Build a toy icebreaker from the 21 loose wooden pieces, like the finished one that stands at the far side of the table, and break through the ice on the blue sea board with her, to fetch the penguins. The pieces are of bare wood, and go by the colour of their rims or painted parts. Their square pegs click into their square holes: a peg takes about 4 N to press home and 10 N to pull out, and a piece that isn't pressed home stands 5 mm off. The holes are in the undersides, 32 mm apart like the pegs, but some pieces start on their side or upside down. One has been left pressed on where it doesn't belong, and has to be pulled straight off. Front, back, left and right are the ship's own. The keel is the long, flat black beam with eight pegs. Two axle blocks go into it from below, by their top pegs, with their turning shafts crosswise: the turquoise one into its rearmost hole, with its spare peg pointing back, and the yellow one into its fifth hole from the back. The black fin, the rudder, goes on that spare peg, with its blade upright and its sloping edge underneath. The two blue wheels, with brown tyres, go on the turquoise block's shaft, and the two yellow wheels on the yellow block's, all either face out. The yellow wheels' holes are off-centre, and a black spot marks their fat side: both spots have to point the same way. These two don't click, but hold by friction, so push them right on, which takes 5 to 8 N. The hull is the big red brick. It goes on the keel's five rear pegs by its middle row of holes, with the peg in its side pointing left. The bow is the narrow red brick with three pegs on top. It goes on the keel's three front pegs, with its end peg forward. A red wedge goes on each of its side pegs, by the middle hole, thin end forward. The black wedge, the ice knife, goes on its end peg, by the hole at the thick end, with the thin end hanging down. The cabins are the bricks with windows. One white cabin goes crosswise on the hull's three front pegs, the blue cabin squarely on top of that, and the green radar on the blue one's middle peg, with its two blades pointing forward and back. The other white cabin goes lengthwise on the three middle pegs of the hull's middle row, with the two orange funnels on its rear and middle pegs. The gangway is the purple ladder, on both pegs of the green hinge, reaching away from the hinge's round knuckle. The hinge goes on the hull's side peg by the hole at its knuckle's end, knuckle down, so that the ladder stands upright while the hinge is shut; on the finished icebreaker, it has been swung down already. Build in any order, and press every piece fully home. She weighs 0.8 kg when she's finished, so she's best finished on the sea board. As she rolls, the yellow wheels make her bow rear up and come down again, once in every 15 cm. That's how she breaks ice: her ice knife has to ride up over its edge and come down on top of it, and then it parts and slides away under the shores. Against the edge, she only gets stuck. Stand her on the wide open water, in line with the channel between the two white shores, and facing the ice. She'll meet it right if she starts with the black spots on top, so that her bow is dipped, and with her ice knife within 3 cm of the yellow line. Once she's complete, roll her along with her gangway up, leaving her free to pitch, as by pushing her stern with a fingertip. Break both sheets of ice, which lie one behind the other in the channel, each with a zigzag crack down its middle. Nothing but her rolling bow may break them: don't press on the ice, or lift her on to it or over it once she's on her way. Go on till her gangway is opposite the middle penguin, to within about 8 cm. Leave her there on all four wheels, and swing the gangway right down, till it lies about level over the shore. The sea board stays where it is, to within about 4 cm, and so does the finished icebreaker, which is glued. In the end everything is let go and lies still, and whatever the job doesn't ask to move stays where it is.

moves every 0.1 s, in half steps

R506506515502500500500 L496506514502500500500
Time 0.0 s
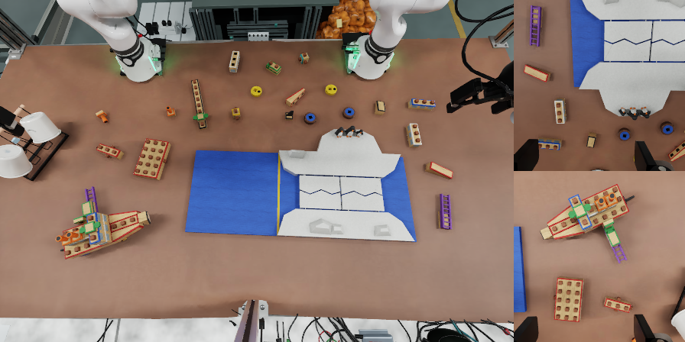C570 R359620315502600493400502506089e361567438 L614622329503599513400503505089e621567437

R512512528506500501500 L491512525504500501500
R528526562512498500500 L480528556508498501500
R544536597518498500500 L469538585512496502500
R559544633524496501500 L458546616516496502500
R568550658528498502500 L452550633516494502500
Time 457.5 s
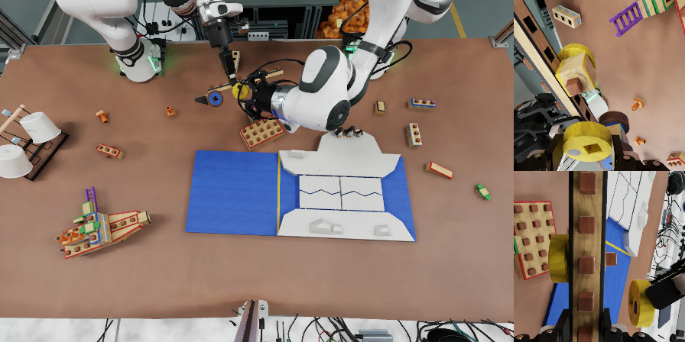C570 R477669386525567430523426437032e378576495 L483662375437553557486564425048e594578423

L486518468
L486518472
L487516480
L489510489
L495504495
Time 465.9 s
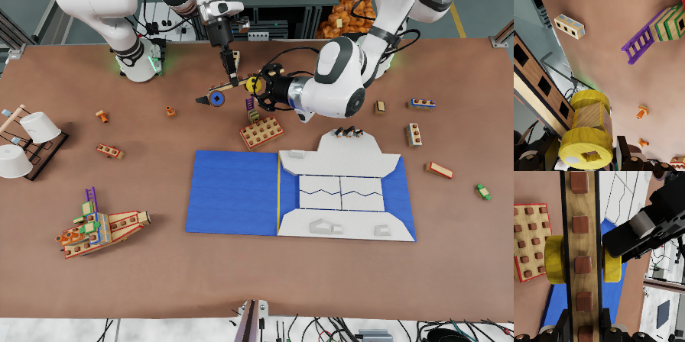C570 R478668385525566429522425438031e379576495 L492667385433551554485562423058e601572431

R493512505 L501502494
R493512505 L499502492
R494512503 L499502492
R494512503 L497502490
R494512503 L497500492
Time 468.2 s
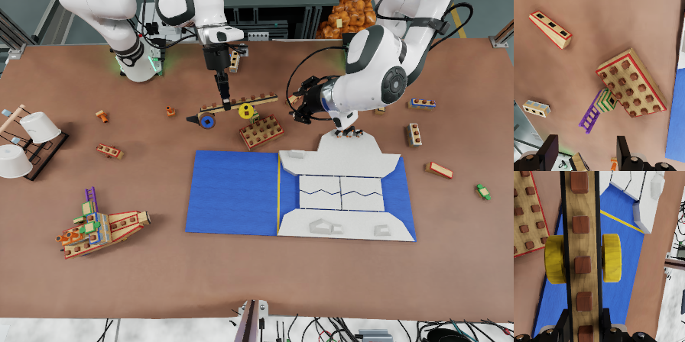C570 R471674364511579440520439424031e382569469 L527675371458582539479533408058e610568438

R536552398555512495490 L630546505448532481500
R538544428545510494490 L589532510463524487500
R536554414547516498490 L613546501456530480500
R534572398551522499490 L633554498453538474500
R529590375554524503490 L656566493446546467500
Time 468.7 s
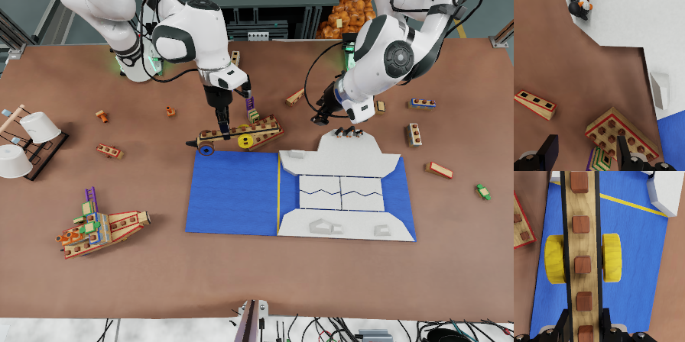C570 R471680346506591458514458410031e373572427 L545683368476594524467515407058e615566445

R528614368556524505490 L650558498452544467500
R530628369557522510490 L633550504458542470500
R534632381553520509490 L598534509469532478500
R538628394551518511490 L571522511476526485500
R540618429542514506490 L541510513485518492500
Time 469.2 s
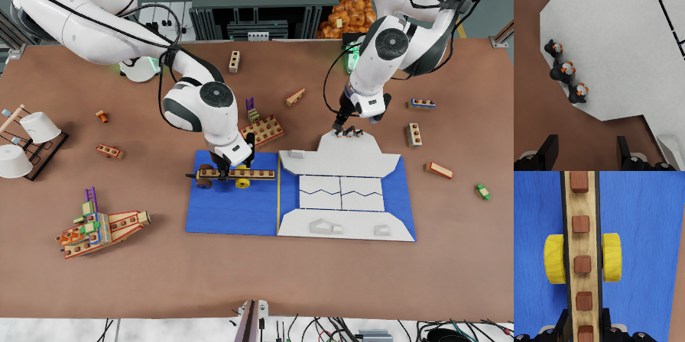C570 R469700316493599486500486401031e379599394 L568693366500600504449504414058e620565451

R540606457536510503490 L524502513490512499500
R540586489526506499490 L515498512492510501500
R533566508518504498490 L511496510494508501500
R529540522514502498490 L511496510494508501500
R525522527512500498490 L511496511494508501500
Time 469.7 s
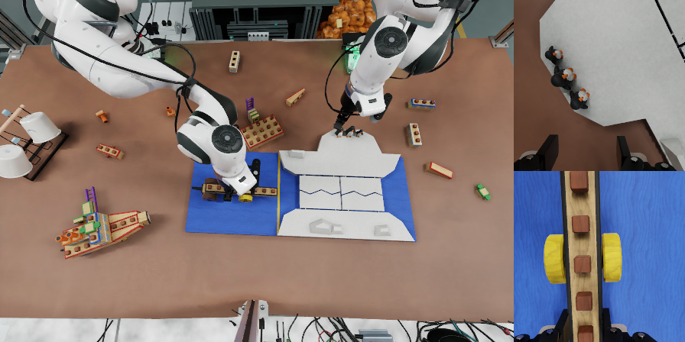C570 R471714309491599495495495400031e388616387 L569694366501600502447502415058e620564452

R520510529510498499490 L511496511494506501500
R520508529510498499490 L509496509
R518510531510498499490 L505496505
R518510531510498499490
R517510524508498499490
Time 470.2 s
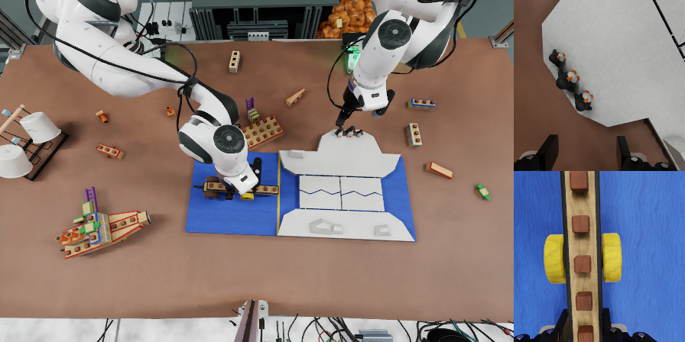C570 R472714311491600497496496400031e388616387 L571693368500600500445500417058e622564456

R512510516506500499490 L497502496
R505508505 L496504497
R500506500 L496504497
R498502498 L496504497
L496504497
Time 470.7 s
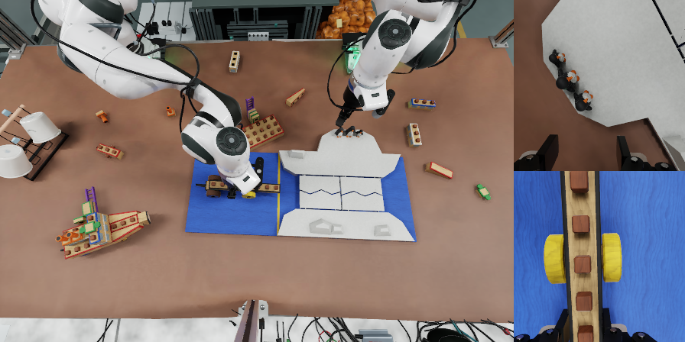C570 R474715312492600500496499400031e390618387 L571693368500600500445500417058e622564456

L496504497
L496504497
L496504497
R492506501 L496504497
R484514502498500500490 L496504497
R484524502 L497502496
R486532502 L497502496
R490534503 L497500496
R496534501 L497498496
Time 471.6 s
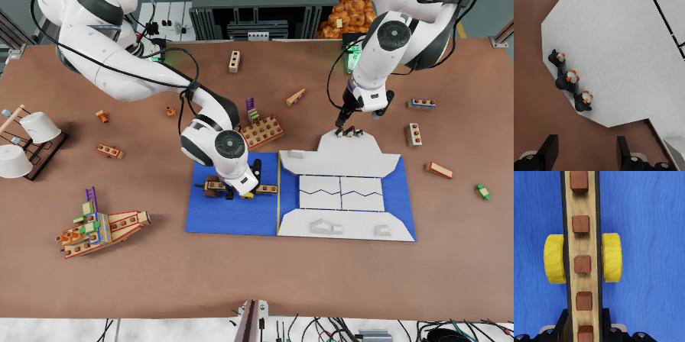C570 R472718313491600501495500400031e389618387 L571693367500600500445500417058e621564456

R498524500 L496498497
R500516498
R498514498
R498514498
R498514498
R496514497
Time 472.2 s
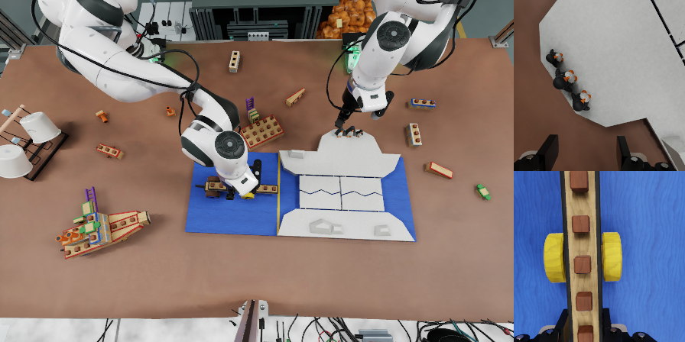C570 R472719313491600500496500400031e389618387 L570693367500600500445500417058e621564455

R494514499
R490512499
R490512499
R492512499
R494512499
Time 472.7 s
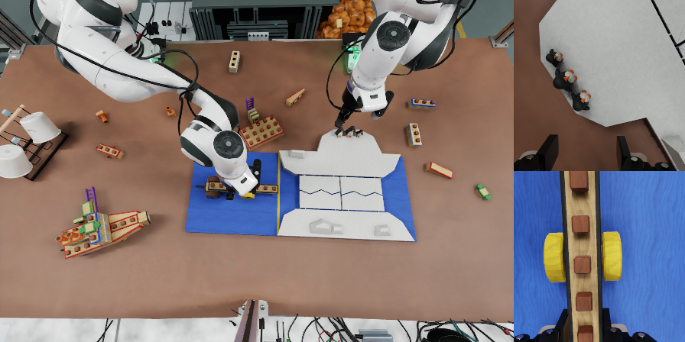C570 R472720313492600500496500400031e388618387 L570693367500600500445500417058e621564455

R494512499
R494512499
R494512499
R494512499
R494512499
R494512499
R494512499
R494512499
R494512499
R494512499
R496506499
R500502500500500502490
R500502500500500502514
R500502500500500502512
R500502500500500502512
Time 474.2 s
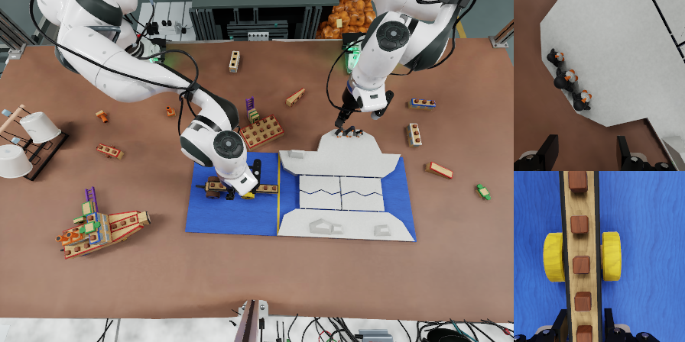C570 R472720313492600500496500400040e388618387 L570693367500600500445500417058e621564455

R500502500500500502507
hold
hold
hold
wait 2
R500498498
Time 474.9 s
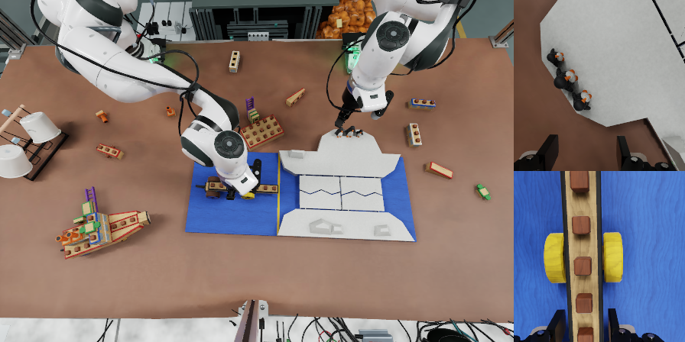C570 R472720313492600500496500400043e388618387 L570693367500600500445500417058e621564455

R498498498
R499498496
R501498496
R502482498
R504470501
